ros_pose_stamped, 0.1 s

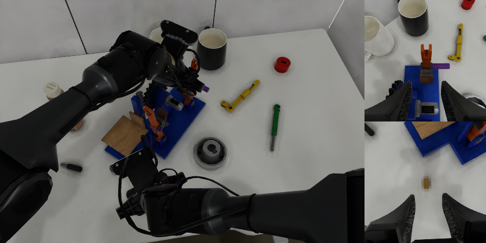R 220 75 68, 41 21 -89, 44 -90 -1, 38. L 443 -20 166, 43 -34 -84, -62 -78 0, 40. Camera 24 15 687, 50 -4 -86, -8 -100 0
right_pose: {position: {x: 0.2201, y: 0.0746, z: 0.0676}, orientation: {x: -0.947, y: -0.216, z: -0.231, w: 0.056}}
right_gripper: {position: 0.0377}
left_pose: {position: {x: 0.4429, y: -0.0203, z: 0.1659}, orientation: {x: 0.905, y: -0.315, z: 0.271, w: 0.092}}
left_gripper: {position: 0.0400}

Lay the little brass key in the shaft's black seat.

right_pose: {position: {x: 0.2245, y: 0.0768, z: 0.0600}, orientation: {x: -0.946, y: -0.216, z: -0.237, w: 0.054}}
right_gripper: {position: 0.0382}
left_pose: {position: {x: 0.4428, y: -0.0203, z: 0.1656}, orientation: {x: 0.905, y: -0.315, z: 0.271, w: 0.092}}
left_gripper: {position: 0.0403}
